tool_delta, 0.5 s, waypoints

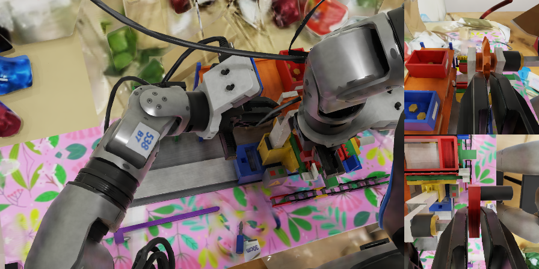R 197 510 241, 24 97 4, 24 -2 -97, 10. L 142 516 300, 93 28 24, 24 0 -97, 5. Camera 715, 9 89 45, 100 -10 0

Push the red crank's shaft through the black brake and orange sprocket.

R500491501500500500490 L500500500500500500495
